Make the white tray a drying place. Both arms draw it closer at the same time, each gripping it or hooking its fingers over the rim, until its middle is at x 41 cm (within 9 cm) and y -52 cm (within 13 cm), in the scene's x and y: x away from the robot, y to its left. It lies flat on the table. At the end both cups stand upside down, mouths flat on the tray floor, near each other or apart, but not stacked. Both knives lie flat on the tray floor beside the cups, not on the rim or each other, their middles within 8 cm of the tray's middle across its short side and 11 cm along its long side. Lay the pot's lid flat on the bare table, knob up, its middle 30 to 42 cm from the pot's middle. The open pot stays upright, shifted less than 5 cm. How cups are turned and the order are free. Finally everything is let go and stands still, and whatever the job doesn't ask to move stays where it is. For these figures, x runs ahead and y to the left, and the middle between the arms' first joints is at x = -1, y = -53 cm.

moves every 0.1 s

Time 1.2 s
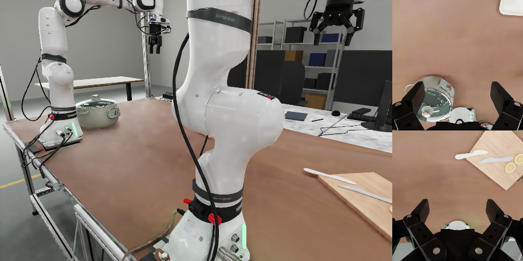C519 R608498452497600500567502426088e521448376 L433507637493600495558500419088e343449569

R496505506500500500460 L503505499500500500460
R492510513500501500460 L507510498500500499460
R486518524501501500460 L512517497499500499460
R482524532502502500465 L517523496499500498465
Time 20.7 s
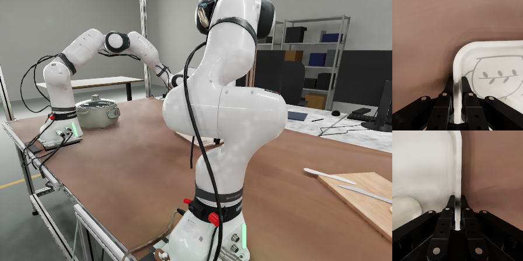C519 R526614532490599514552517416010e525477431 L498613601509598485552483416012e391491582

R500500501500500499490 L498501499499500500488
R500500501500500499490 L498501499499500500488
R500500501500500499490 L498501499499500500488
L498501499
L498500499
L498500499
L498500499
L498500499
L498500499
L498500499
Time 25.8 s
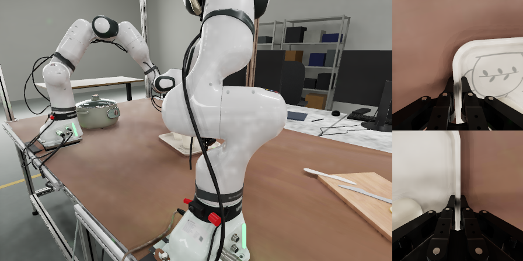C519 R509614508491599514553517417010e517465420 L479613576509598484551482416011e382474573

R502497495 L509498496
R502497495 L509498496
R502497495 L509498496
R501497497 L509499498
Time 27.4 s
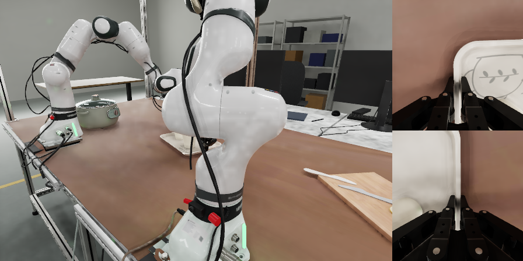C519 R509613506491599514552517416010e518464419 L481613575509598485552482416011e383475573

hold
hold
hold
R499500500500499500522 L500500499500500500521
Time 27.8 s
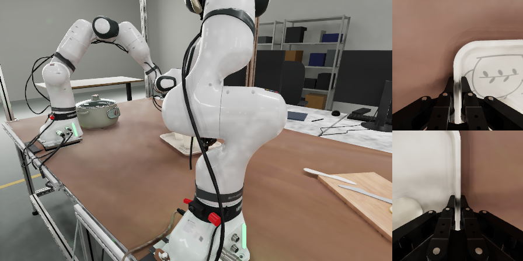C519 R509613506491599514552517416010e518464419 L481613575509598485552482416011e383475573

R500501499499500500522 L500499499500500499521
R500501499499500500522 L500499499500500499521
R502502496499500500512 L498500501500500500511
R507492491 L495488506
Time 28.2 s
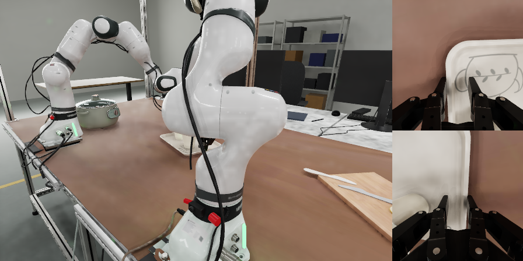C519 R507611509490598514553518417032e517464418 L482612574510598484551481416032e383475572

R509480489 L493476509
R510458488 L490455512
R511441486 L485437513
R508432490499501500540 L478428514495499498540
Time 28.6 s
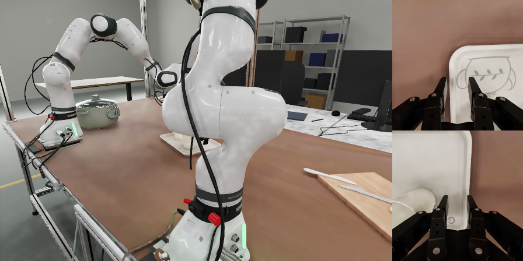C519 R508600509490599514553517417032e516460412 L484604577511598484552481417033e379471573

R505431492499500500540 L472426515491496494540
R499450498499493499540 L465435515486495491540
R495470505498487498540 L458445515485494490540
R496490507498486498529 L460460511488496492530
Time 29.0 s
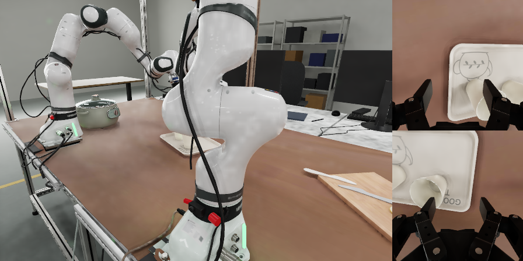C519 R505582510490599514558517421077e514454401 L480585583522594473555465424077e368462575

R494503517497483497517 L462461508487495491517
R492510524497480496500 L466458504486495489505
R495513524497483496500 L471465501489496491500
R491516530497482496500 L470461504489496490500
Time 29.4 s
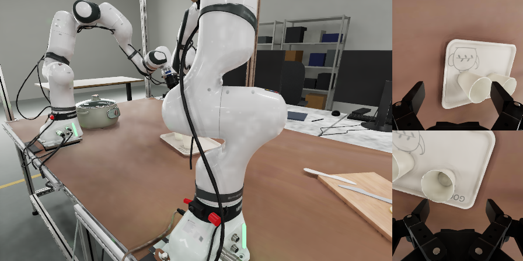C519 R500579514490599511571515432088e514455404 L475575587532587462556450433088e359457575

R489518534497480496500 L471457504487495489500
R492517529497483496500 L474464502489496490500
R490517533497481496500 L474460503488495489500
R488517536497479495500 L475456502487494488500
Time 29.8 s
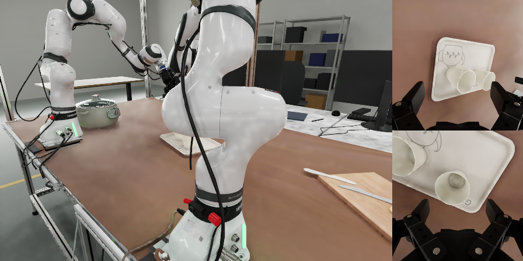C519 R495579522490599508583512445088e514459411 L472565589543577453554437444088e352453573

R493516529497483496500 L479464499490496490500
R490517533497482496500 L478461501489495489500
R489517536497479495500 L479456500487493487500
R494517530498483495500 L481465499490495489500
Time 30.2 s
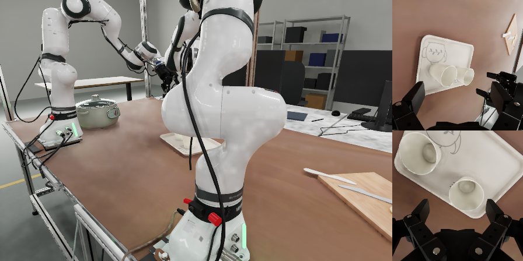C519 R489579530492600505592510462088e513464419 L469555590553566446550425457088e347451570

R491518534498482495500 L480461500489494488500
R489519537498479495500 L482455499487493486500
R486518541497476494500 L484453499486492485500
R484518544497475494500 L483455500488492486500
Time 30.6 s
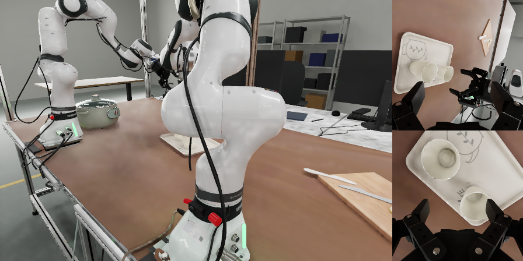C519 R483578538494600502598506481088e512471426 L468544591562552441544415472088e343449568

R490520537498481495500 L484467499492494489500
R493524534498483495500 L486478497496496492500
R497526530498483495500 L489486496499497494500
R498526527498484495500 L490490496500498495500
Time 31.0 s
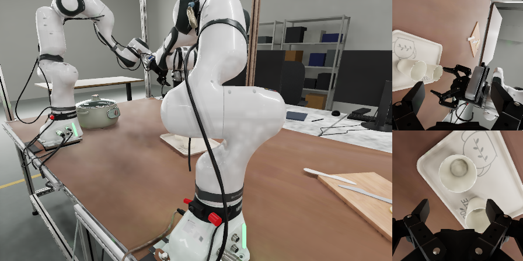C519 R477580546496600500600504499088e509479434 L466539592566545440541411478088e341448566

R501523522499488496500 L491491497501498496500
R504526517499493496500 L491493498501498497500
R507528512499496496500 L492494498
R508528509499497496500 L495496498
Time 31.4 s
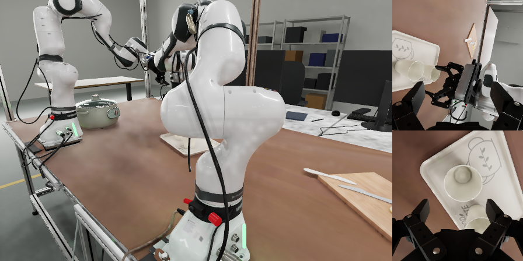C519 R475582550497600499600504506088e508484437 L464537591569543442538410478088e339447563

R508528508499498496500 L498498499
R508528507500498496500
R509528507500498496500 L503501501
R509528507500498496500 L503502501
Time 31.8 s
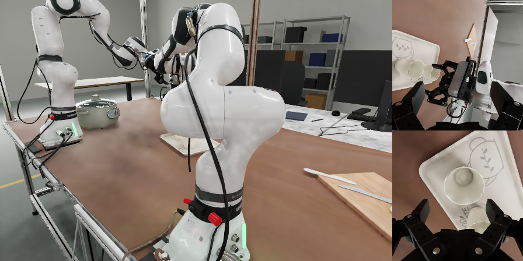C519 R475585550497600499600503506088e508486439 L463536591569544442538410478088e337447562

R509525508500498497500 L503502501
R509523508501499497500 L503502501
R509521508501499497500 L503502501
R509519507501499496500 L503502501
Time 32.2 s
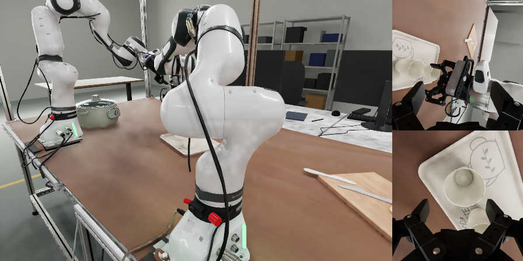C519 R475586550497600498600504506088e508487439 L463536591569544442538410478088e338447562

R509519507501499496500 L503502501
R510519507501499496500 L503502501
R508518507501499497500 L503502501
R506513506 L503502501
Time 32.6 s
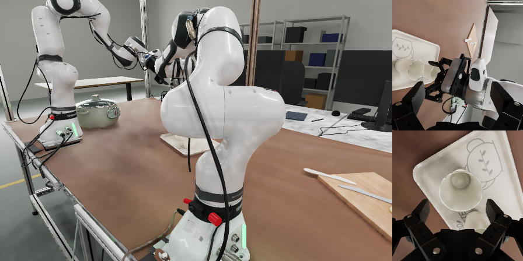C519 R476590551499600499600501507088e508489440 L463537591569544442538410478088e338447562

R503507504 L503501501
R501500502 L503500501
R500496500 L503499501
R501495499 L502499501
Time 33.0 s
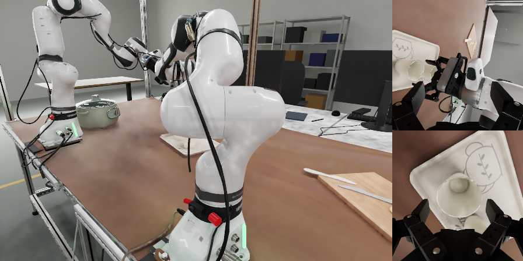C519 R477592553500600499600500508088e507491441 L464537591569543442538410478088e338447563

R501497498
R502498496
R502498496
R502498496
R501498496
R501498496
R501498496
R501502496
R501506496
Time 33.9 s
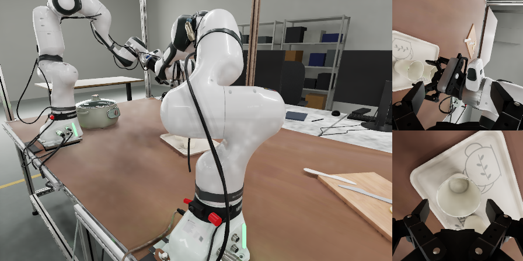C519 R477591553500600500600500508088e507491441 L464537591569543442538410478088e338447563

R501512496
R501516497
R500519499
R499522501
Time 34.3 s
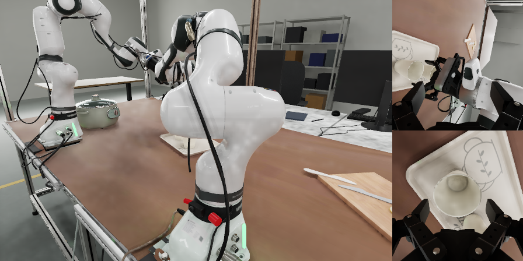C519 R478594551501600498600500508088e507491441 L464537591569543442538410478088e338447563

R498524503
R497526505
R497521506
R496516507
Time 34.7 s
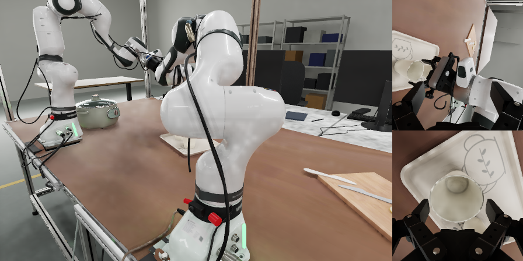C519 R478598550501600497600500508088e507492442 L464537591569543442538410478088e338447563

R496511507
R496508507
R496507507
R497507507
